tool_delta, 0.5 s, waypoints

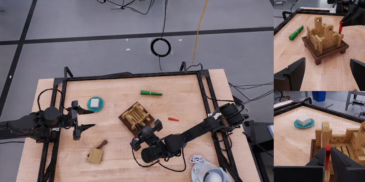R -7 865 235, -61 33 72, 76 0 65, 5. L -227 822 259, 90 38 20, 22 0 -98, 59. Camera 996, -1 90 44, 100 1 0

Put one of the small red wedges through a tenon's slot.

R479501509500500500495 L500500500500500500499
